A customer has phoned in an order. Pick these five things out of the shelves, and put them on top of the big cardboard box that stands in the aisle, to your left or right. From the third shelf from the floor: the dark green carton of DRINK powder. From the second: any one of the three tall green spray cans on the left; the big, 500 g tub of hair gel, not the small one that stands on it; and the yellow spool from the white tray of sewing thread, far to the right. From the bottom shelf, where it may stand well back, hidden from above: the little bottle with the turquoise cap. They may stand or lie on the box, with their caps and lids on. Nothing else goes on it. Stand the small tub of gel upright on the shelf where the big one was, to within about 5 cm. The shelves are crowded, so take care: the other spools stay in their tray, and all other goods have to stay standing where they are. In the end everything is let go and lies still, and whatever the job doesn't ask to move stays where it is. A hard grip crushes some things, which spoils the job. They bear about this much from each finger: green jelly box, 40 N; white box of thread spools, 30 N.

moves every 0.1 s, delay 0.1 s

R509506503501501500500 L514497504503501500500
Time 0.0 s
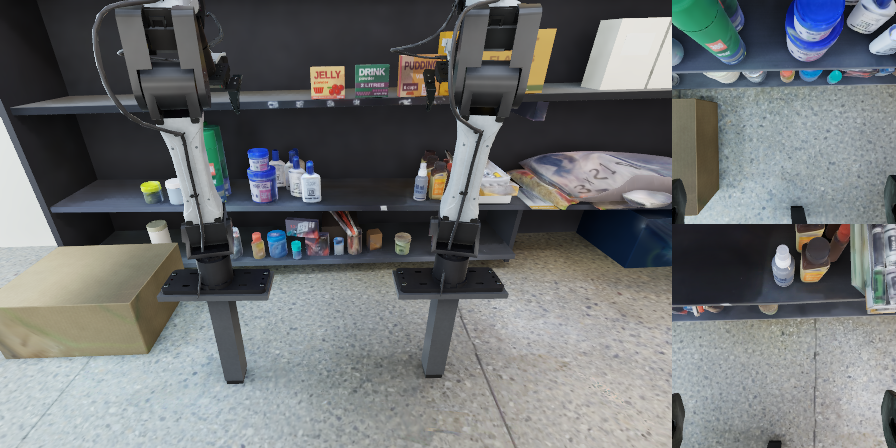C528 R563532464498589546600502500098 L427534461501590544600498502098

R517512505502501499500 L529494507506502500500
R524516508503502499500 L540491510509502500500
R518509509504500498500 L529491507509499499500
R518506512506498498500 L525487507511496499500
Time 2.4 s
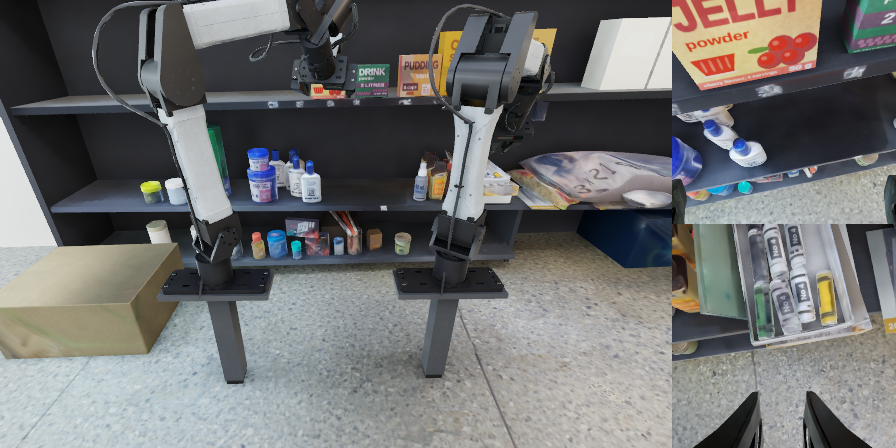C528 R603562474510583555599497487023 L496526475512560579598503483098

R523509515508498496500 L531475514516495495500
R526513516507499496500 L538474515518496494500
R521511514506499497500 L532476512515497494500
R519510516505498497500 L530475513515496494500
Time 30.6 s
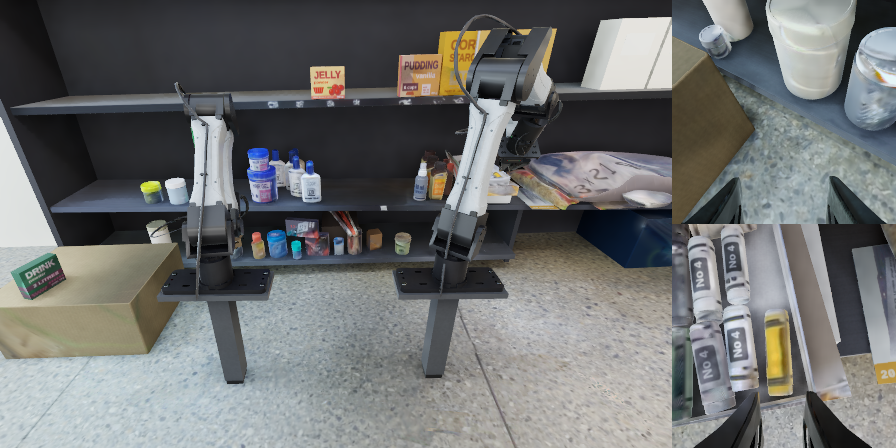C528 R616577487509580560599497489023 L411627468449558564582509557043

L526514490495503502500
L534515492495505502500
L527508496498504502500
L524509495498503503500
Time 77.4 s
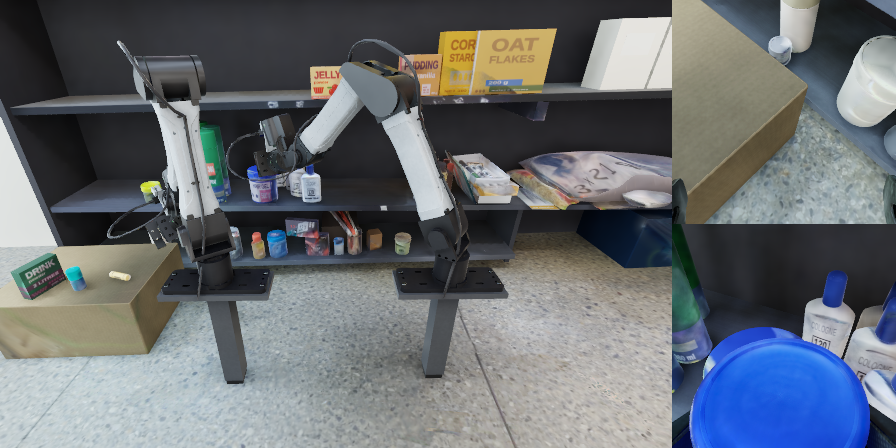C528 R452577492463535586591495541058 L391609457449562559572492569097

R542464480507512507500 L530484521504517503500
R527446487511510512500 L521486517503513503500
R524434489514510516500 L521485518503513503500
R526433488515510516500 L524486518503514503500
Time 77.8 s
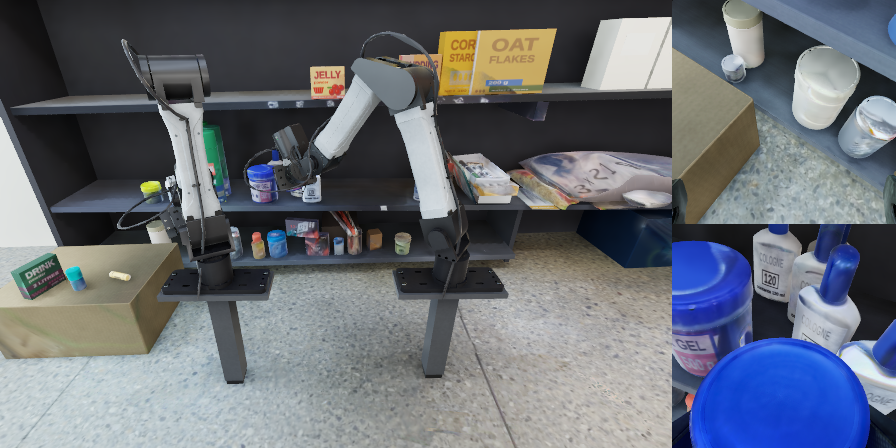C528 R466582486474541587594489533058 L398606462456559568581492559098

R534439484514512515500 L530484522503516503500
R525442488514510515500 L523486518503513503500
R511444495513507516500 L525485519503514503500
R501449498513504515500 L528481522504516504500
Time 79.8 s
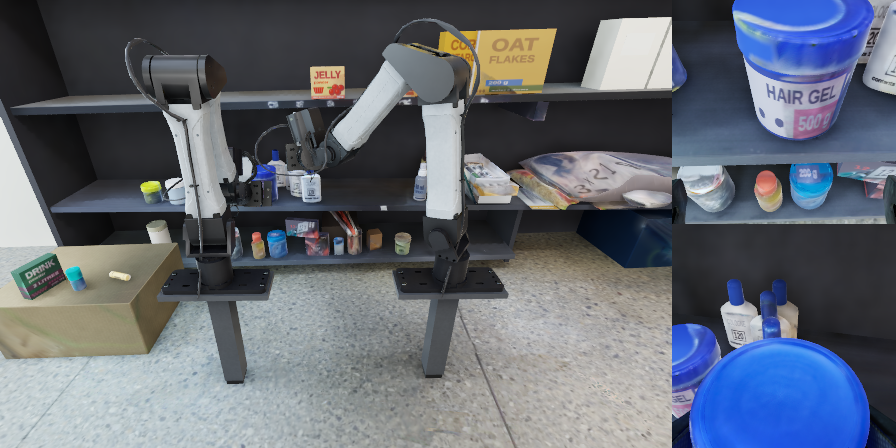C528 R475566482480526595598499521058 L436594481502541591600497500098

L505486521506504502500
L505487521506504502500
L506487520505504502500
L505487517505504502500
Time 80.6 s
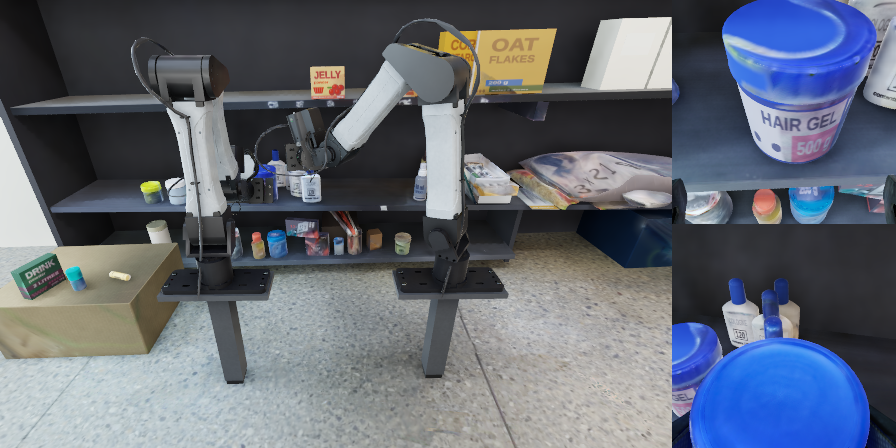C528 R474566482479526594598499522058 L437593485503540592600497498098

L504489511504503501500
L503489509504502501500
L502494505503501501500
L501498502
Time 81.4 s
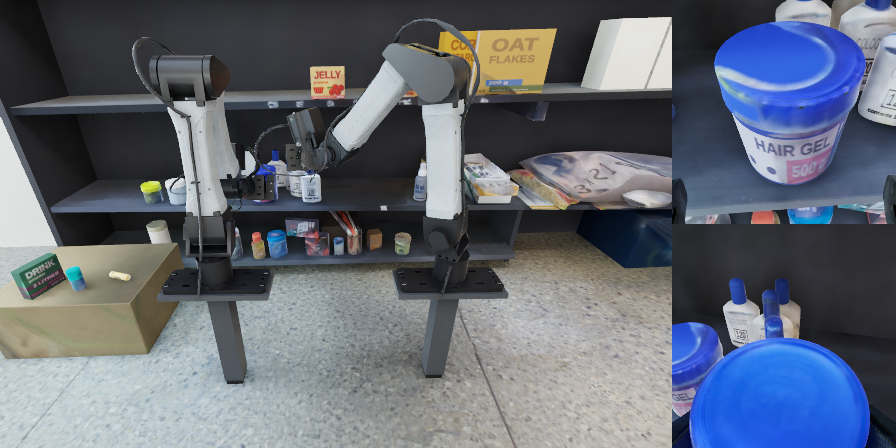C528 R474566482479526594598499522058 L438591488505536593600498496098

hold
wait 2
L502503510499501500500
L503505521
L504506527
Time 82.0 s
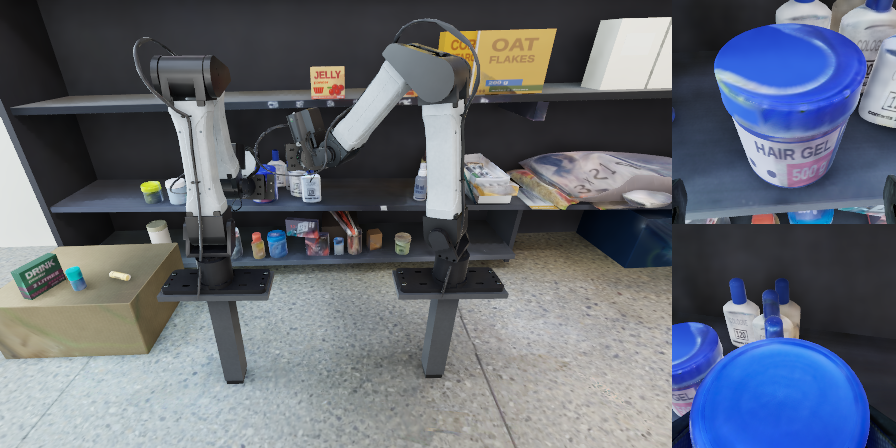C528 R474566482479526594598499522058 L438591491505537593600498495098

L504505526
L503505521500501500500
L502505520
L502506518
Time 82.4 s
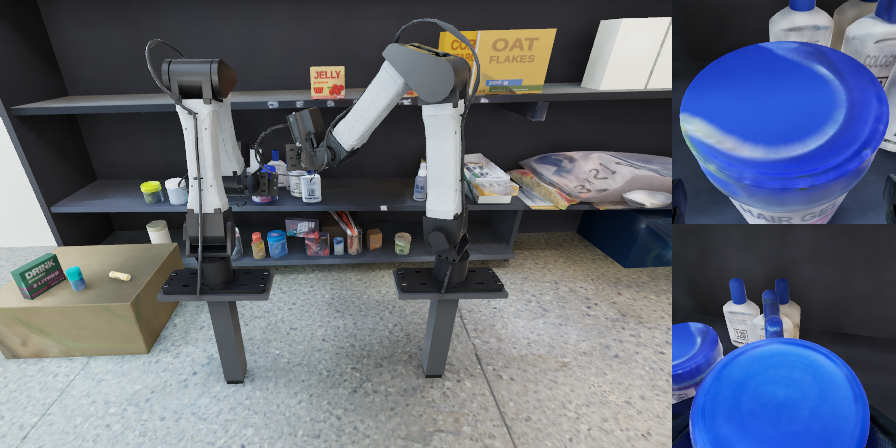C528 R474566482479526594598499522058 L439593499506536593600498494098

L502505515
L501503513
L500502508
L500503506
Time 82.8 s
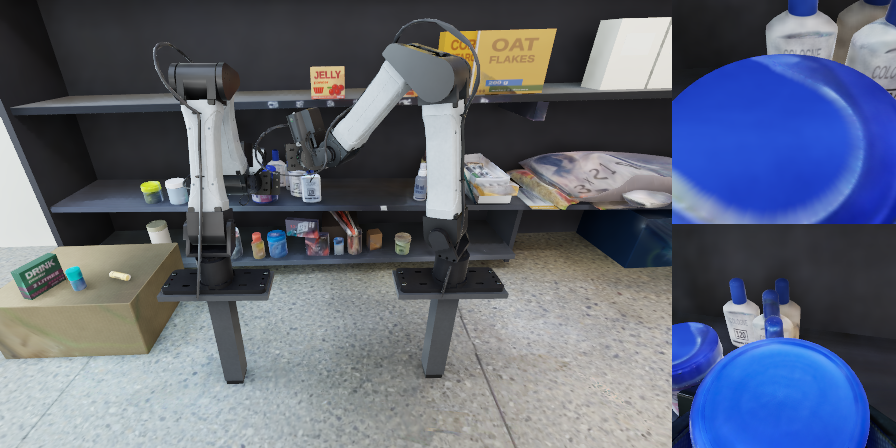C528 R474566482479526594598499522058 L439593504507535593600499493098

L500505506
L500506507
L500506508499500500500
L500506507
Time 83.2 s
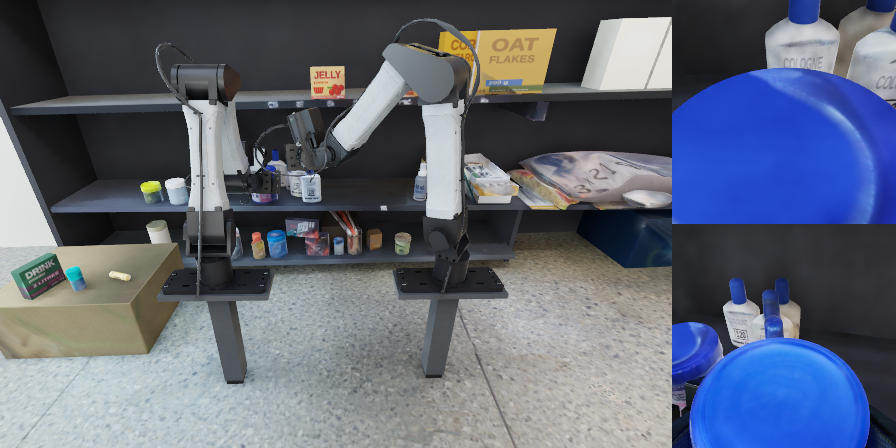C528 R474567482479526594598499522058 L439593507507535594600499493098

L500506503
L500504501
L500503500
L500503500
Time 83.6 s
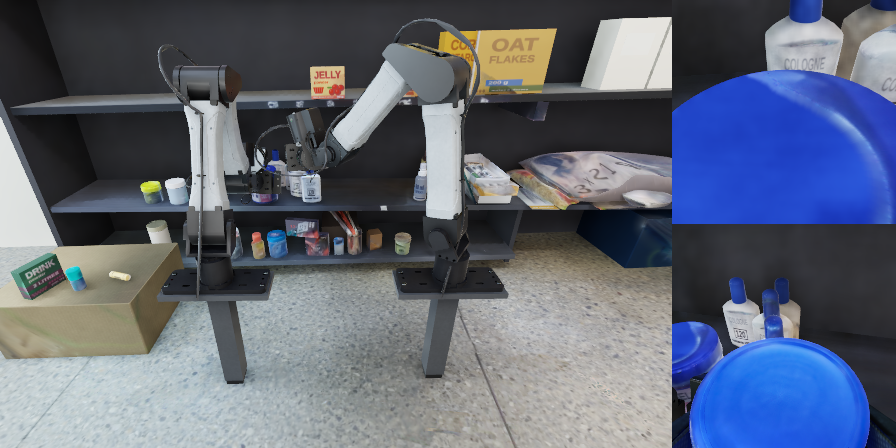C528 R474567482479526594598499522058 L439594507507535593600499493098

L500502500499500500474
L500503500499500500474
L500503500499500500485
L498503500499499500489
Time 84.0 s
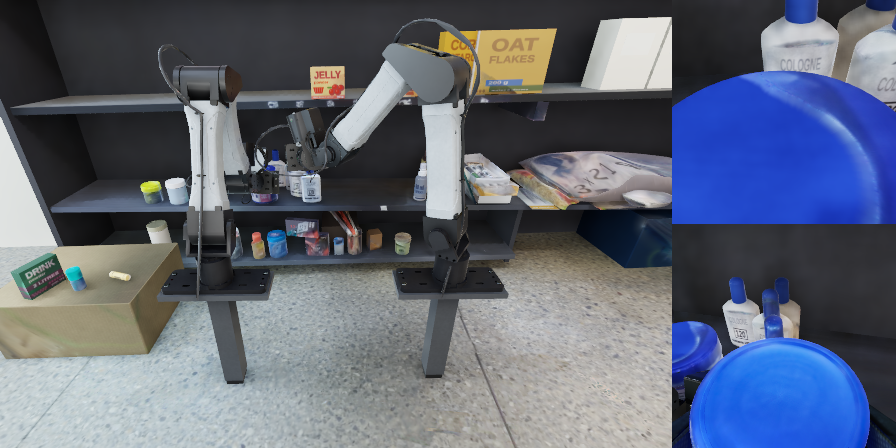C528 R474567482479526594598498522058 L440594507508535593600499492083

L498503500499499500489
L498502500499499500489
L499502500
L499502500
L499502500
L499502499
L499502499
L499502499
L499502499
L500502499
L500502499
L499502499
L499502499
L499502499
L500502499
L499502499
L500502499
L499502499
L499502499
L499502499
L500502499
L500502499
L499502499
L499502499
L500502499
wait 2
L499495499501500500490
L499488499503500500490
L499482494504500500490
L500476490505500500490
L499476475505500500490
L498475463505500500490
L498474457507500499490
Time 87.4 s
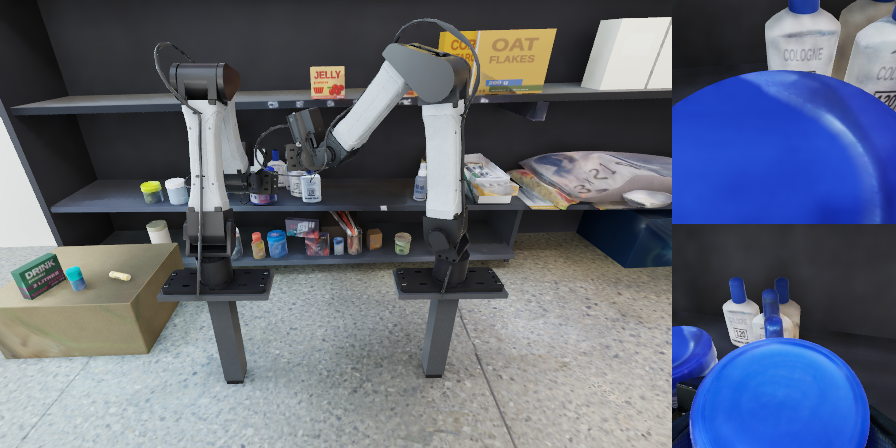C528 R474567482479526594598498522058 L439594501506539592600499494083

L499472457508500499490
L496471459509500499490
L494469461510500500490
L495468476511500500490
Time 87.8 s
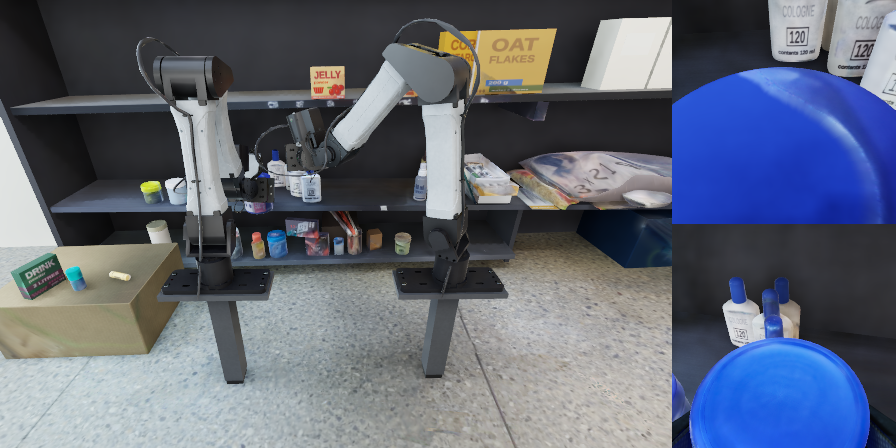C528 R474567482479526594598498522058 L438594485504543590600499496083

L483468487512496500490
L471465496514493500490
L460455501519489501490
L469447507522493501490
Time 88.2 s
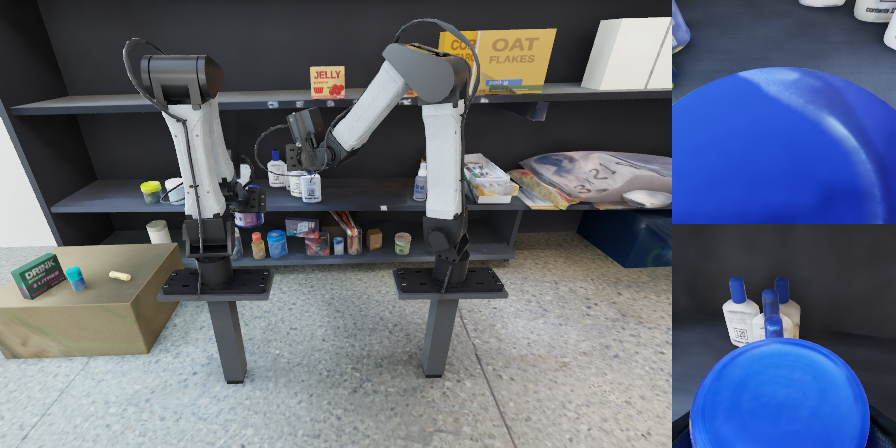C528 R474567482479526594598498522058 L430600475495552585600498507083

L471447511523494502490
L468449512522493503490
L461452511521491504490
L469452512521494504490
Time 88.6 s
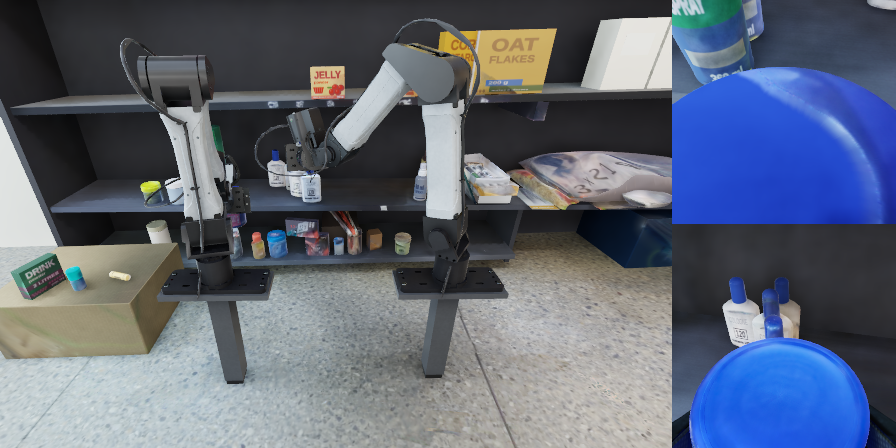C528 R474567482479526594598498522058 L418599473483552584598498521083

L468453514521495505490
L465454515520495506490
L458456515520493506490
L466455519520496507490
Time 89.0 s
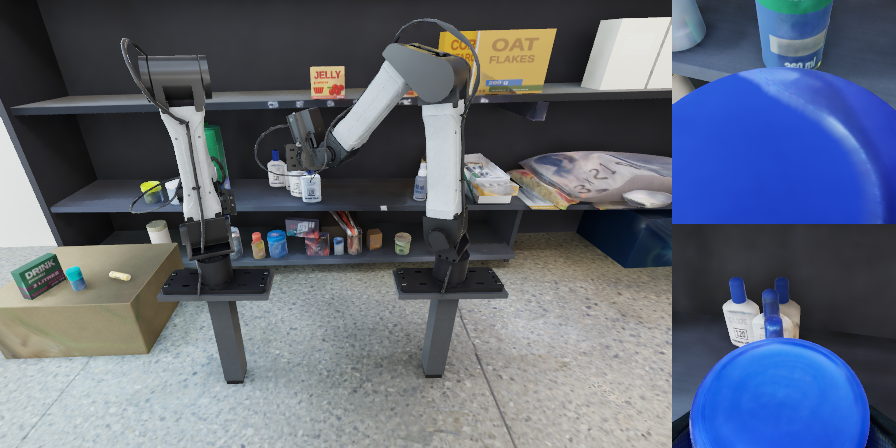C528 R474567482479526594598498522058 L407601469473554580594497534083

R491504500 L465453523520497508490
R483509500499501500500 L461450527521497510490
R474513500 L452451527521495511490
R475511501 L459452526521496511490
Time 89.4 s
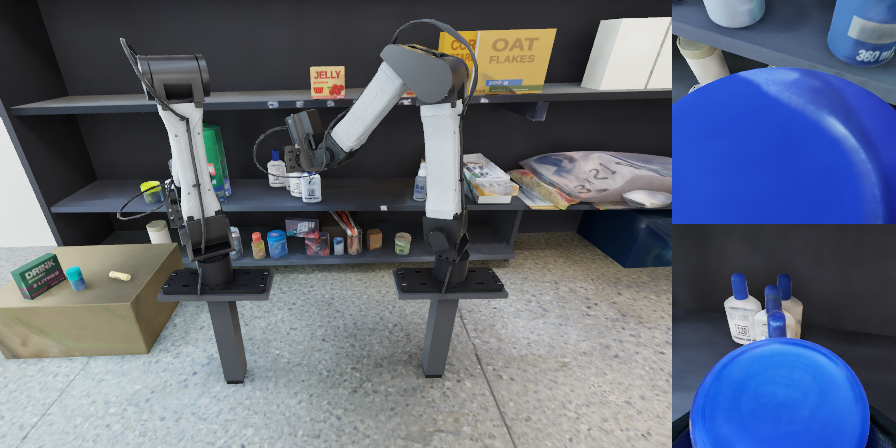C528 R471569481479528594597497523058 L396604467465557574589497545083

R477508507 L459453525521497512490
R478506512501503502500 L455452526522497513490
R475508517501503502500 L446452527522495514490
R481506512501503502500 L456446529523498516490
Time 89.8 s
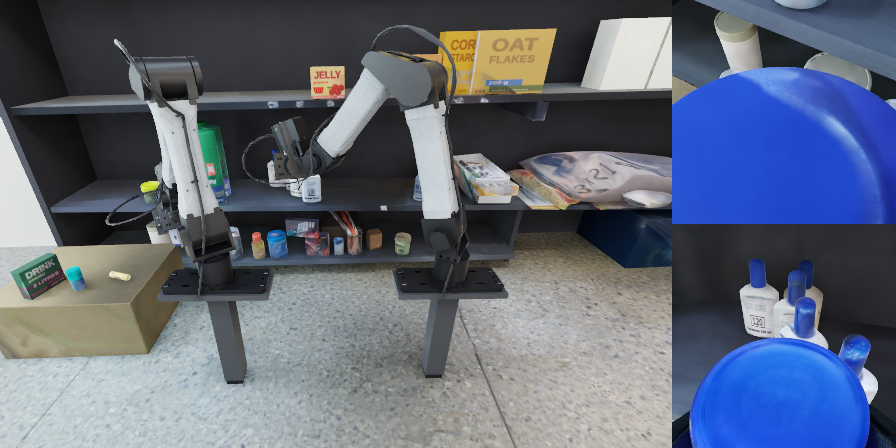C528 R464573483479528594597497523058 L386609464459560568584496554083

R486503508 L467443530523501517490
R485504510501502502500 L464445529522500517490
R479506515501502502500 L453451526521496517490
R475511518501502502500 L441454524520493517490
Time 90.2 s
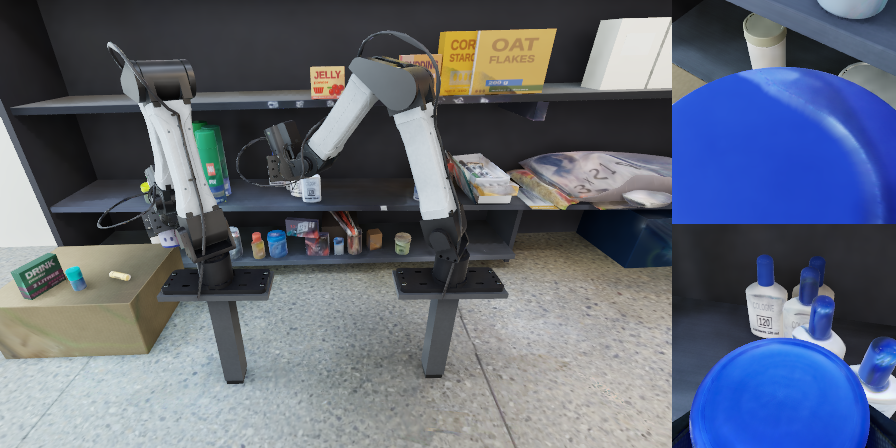C528 R460575486480528594597497522058 L379611465455560566581496559083

R482510513 L452449524520496518490
R489506510 L461445525520498518490
R488506512501502502500 L458446524520497519490
R482508518502503503500 L447450523520495519490
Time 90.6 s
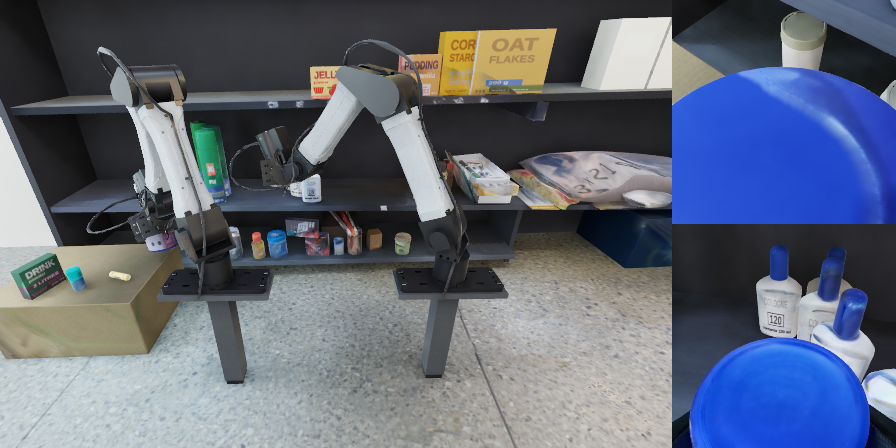C528 R456579489480529594597496522058 L371613464450560563577497564083

R485509516501503502500 L452450522520496518490
R486512517501503502500 L447449520519494519490
R493506513501503502500 L459444522519497519490
R492504513502503502500 L462445524519498519490
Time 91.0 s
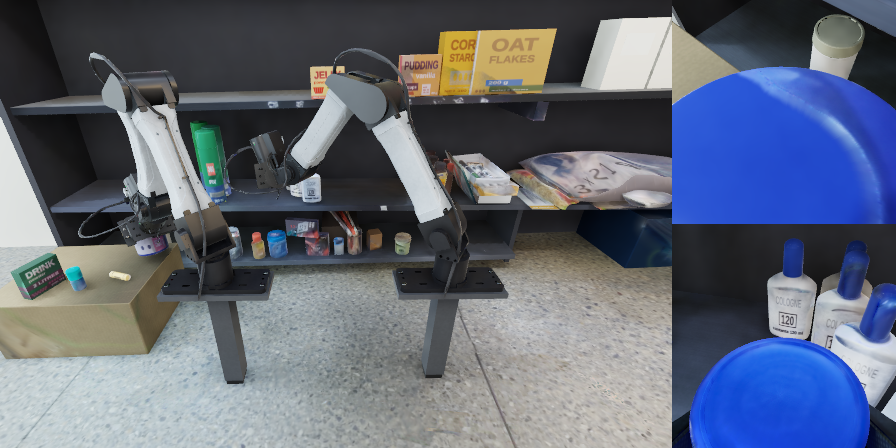C528 R451582492480529594597497522058 L362616464445559558572498570083

R490507515501503502500 L455447520519495519490
R486512521502503502500 L444450518518492519490
R489511518501503502500 L448449518518493519490
R490514519501503501500 L444447516518492519490
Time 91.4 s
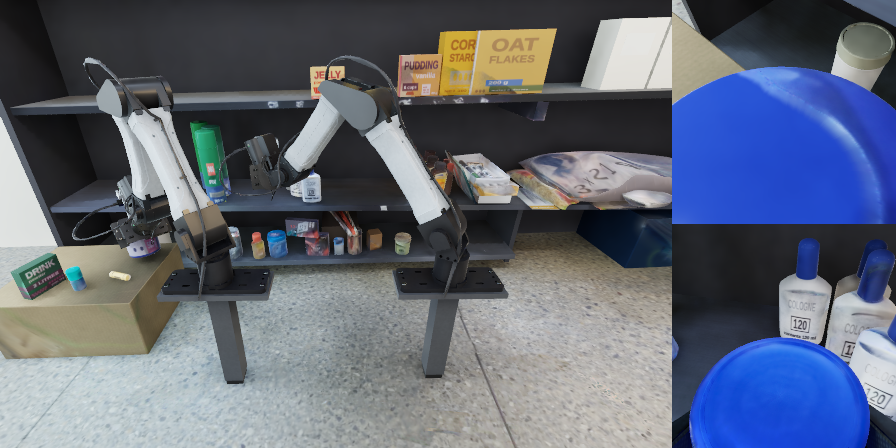C528 R447585495480528594598497522058 L354617463439558554567500574083

R494509517501503501500 L454447517518494518490
R489510522502503502500 L447451516517493518490
R488514524501503501500 L442454513517491517490
R485518526 L435456511516489517490
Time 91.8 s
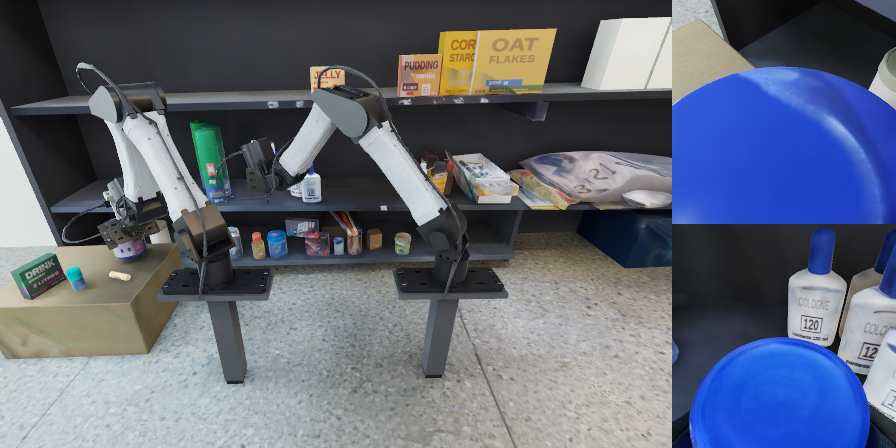C528 R443588499480527594598499521058 L345618463434556550561501579083

R490517521 L443454510515490517490
R495521516 L445457509515490517490
R498523512 L444461508514490516490
R497525512 L441465509514490516490
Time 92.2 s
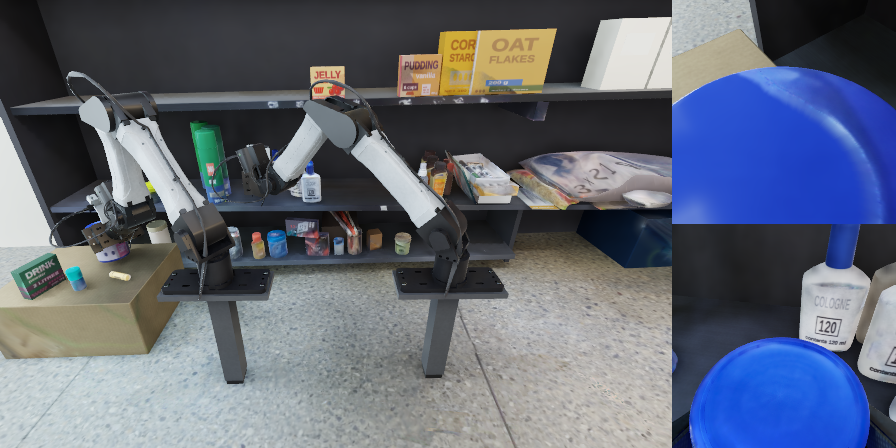C528 R440592502481527595598499520058 L333620462428554543552501585083

R498522511 L446465506513491515490
R499515510 L460473504512493514490
R499508509502501502500 L472479503510496513490
R499503509503501503500 L477485504509497512490
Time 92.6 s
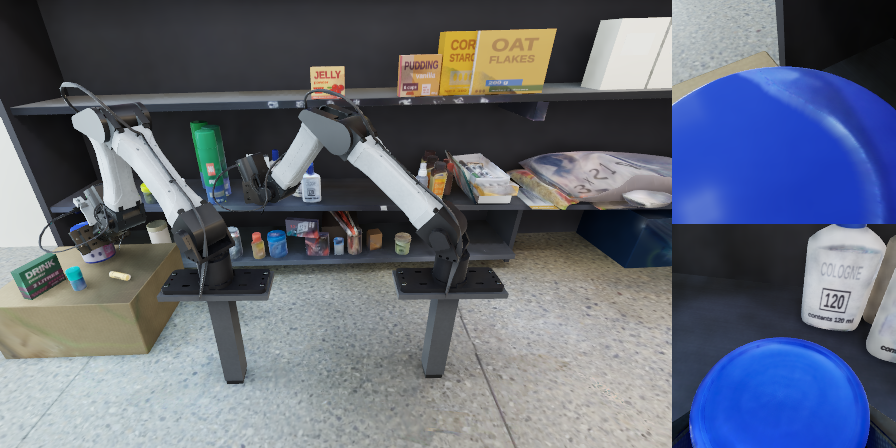C528 R439598503482529594598496520058 L323621463423549540546500589083

R499502509503501503500 L480488503508498511490
R499502509503501503500 L483491501507498509490
R499502509502501503500 L486491500506498508490
R499503509502501503500 L488493499505498507490
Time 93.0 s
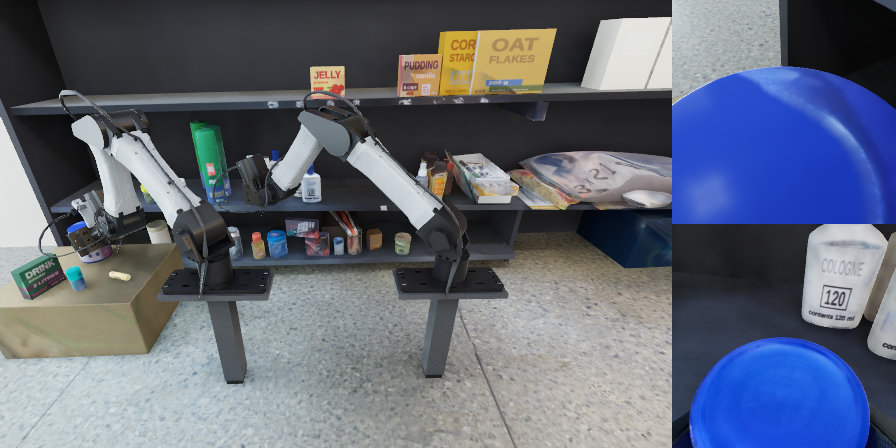C528 R439599503482528594598497520058 L321621464420544541545499589083

R499505509502501503500 L489496498504499506490
R499505509502501503500 L490498498503499506490
R499506509502501503500 L491501498503499505490
R499506509503501503500 L492503497503499505490
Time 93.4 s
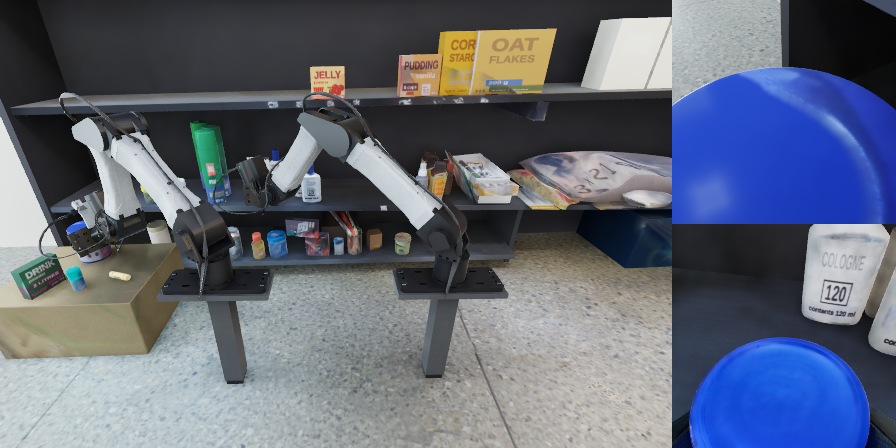C528 R439601503482529594598496520058 L320621464419542542545498589083

R499504509503501503500 L493505497502499504490
R499504508502501503500 L494505496502499503490
R499504508 L495504496
R500504508 L496504496
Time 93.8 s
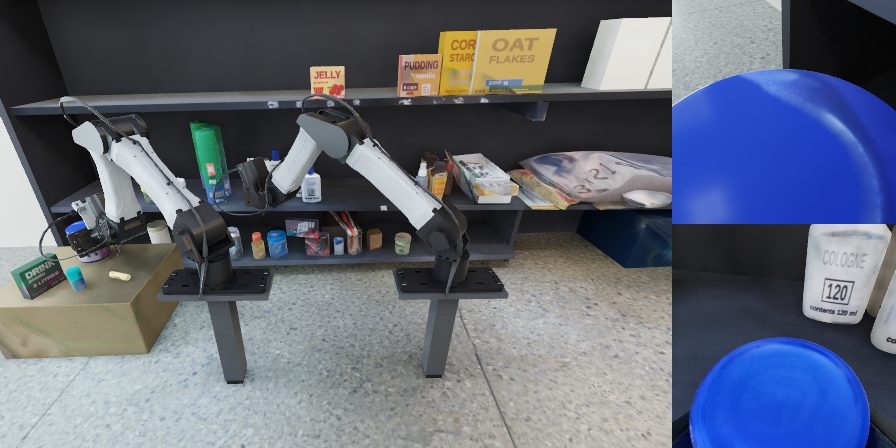C528 R439601503482528594598497520058 L319621465418539542545498589083

R500504508 L496504495
R500504508 L496504495
R500504506 L496504495
R501504504 L496504495
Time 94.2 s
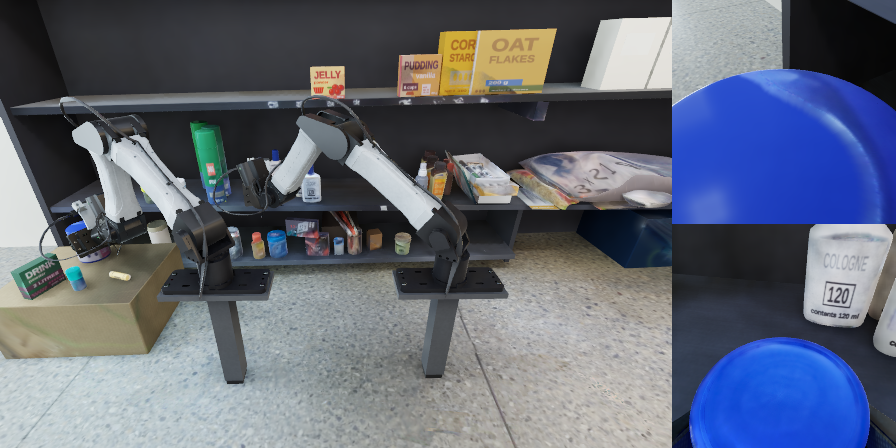C528 R439600505482526595598499519058 L319622465418539542545498589083

R501504501 L496504495
R501504500 L496504496
R501504500 L496504495
R501504499 L496504495
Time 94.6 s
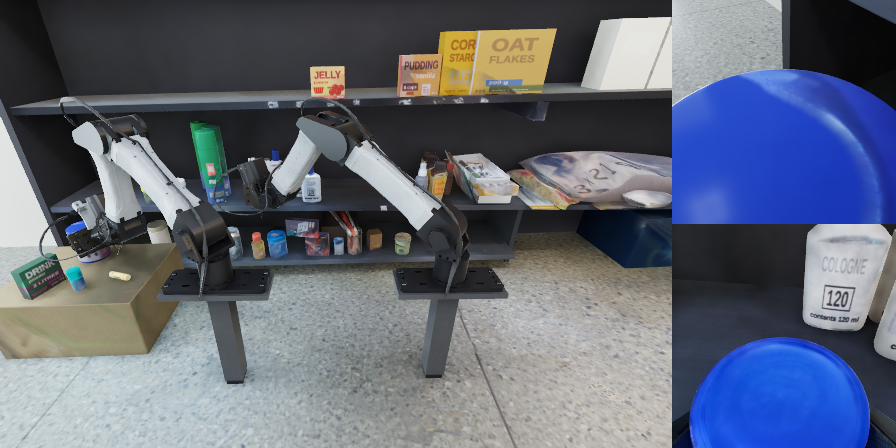C528 R439600505482525595598500519058 L319622465418539542545498589083

R501504499 L496504495
R501504499 L496504495
R501504500 L496504495
R501504500 L496504496
R501504499 L496504496
R501504499 L496504495
R501504499 L496504495
R501504499 L496504495
R501504499 L496504495
R501504499 L496504495
R501504500 L496504496
R501503499 L496504495
R501504499 L496504496
R501503500 L496504496
R501503499500500499528 L496504495500500501516
R501503499500500499528 L496504495500500501516
R500502499500500499518 L496503496500500501512
R499495500 L496495499502500503500
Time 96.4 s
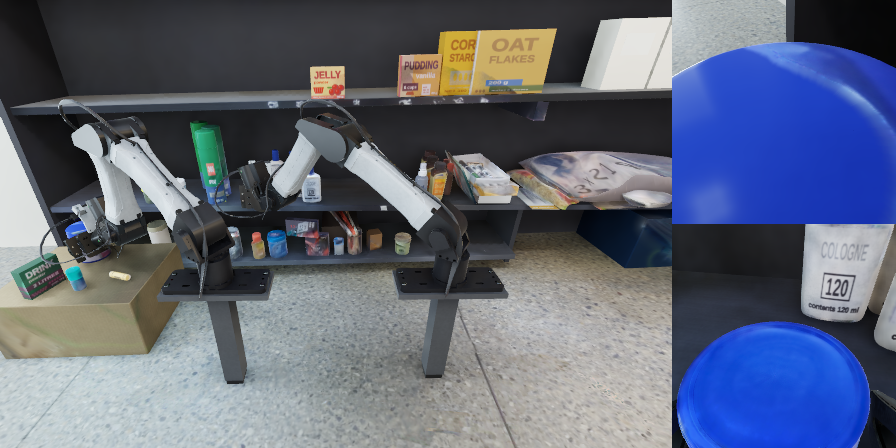C528 R439603505483527595598499519085 L319626462419542540543499590097

R499492500 L495487504503501504500
R499492500 L496488504503501504500
R500490489500498500500 L508483497501501503500
R502488479499497498500 L522478491500502501500
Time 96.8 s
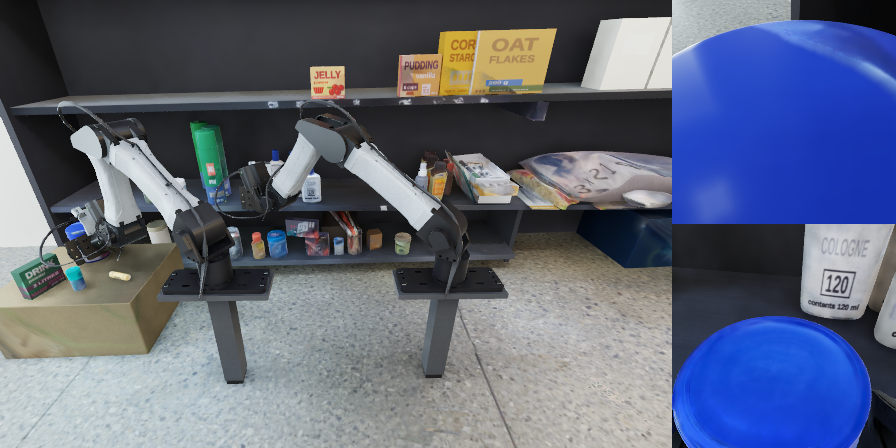C528 R440604505483527595598498519085 L319625463418541540543499590097

R501485480500497499500 L523481490
R499478476500496499500 L527474488500501499500
R496475471500495499500 L528468489500502500500
R495475474500495500500 L524471491
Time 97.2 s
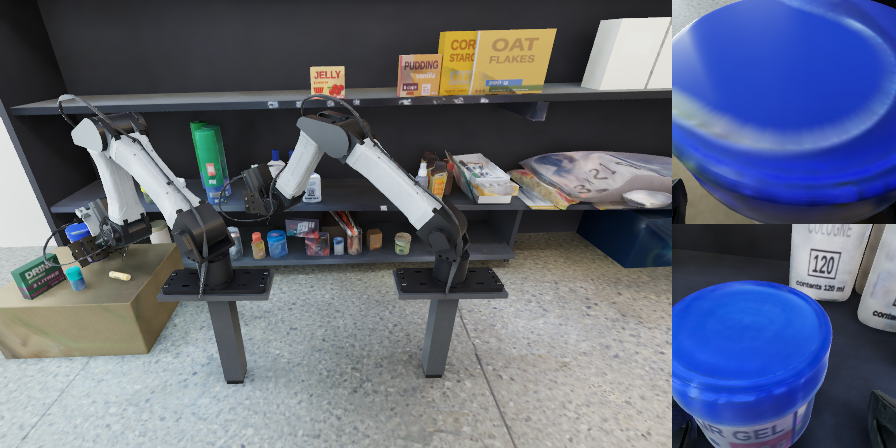C528 R444605499482531594598494520085 L328624457421546539544500590097

R493473475500495501500 L527468498502504501500
R494471477501496502500 L532469504502507502500
R496471476500496501500 L540469504502509501500
R502469476500496502500 L541464512503512503500
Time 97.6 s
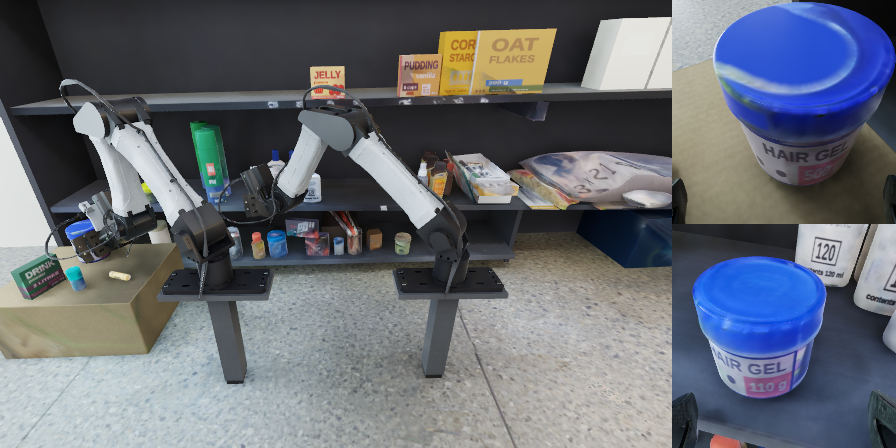C528 R445604493480533592597491524085 L336618454422548540545500589097

R508467477500497503500 L541462518505514504500
R515467478499498504500 L543461520506516504500
R508470485500498505500 L532470516505513503500
R508471486500498505500 L533471515505513503486
